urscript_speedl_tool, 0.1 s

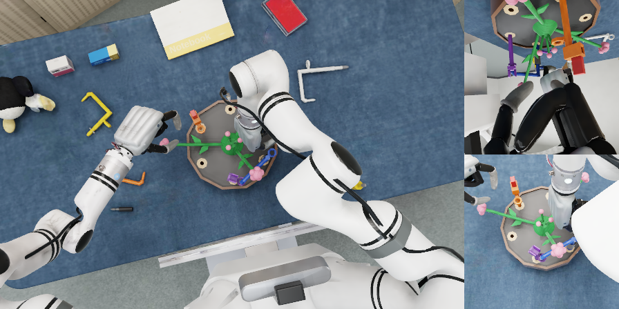R 125 845 143, 92 38 -4, -36 83 -43, 49, tips -24 95 124, -38 136 140, -30 83 79, -44 83 63, -60 81 54. L -128 802 127, 84 54 -11, 19 -10 98, 24, tips 17 98 120, 42 120 139, 32 81 77, 43 81 61, 56 86 48. Camera 1008, 0 99 10, 100 0 0

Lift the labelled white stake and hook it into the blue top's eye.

speedl(in_tool([0.000, 0.000, 0.000, 0.00, 0.00, 0.00]), a=5) # right
rq_move(113) # right
set_thumb([0.000, 0.000, 0.000]) # right
set_index([0.000, 0.000, 0.000]) # right
set_middle([0.000, 0.000, 0.000]) # right
set_ring([0.000, 0.000, 0.000]) # right
set_little([0.000, 0.000, 0.000]) # right
speedl(in_tool([0.000, 0.000, 0.000, 0.00, 0.00, 0.00]), a=5) # left
rq_move(198) # left
set_thumb([0.000, 0.000, 0.000]) # left
set_index([0.000, 0.000, 0.000]) # left
set_middle([0.000, 0.000, 0.000]) # left
set_ring([0.000, 0.000, 0.000]) # left
set_little([0.000, 0.000, 0.000]) # left
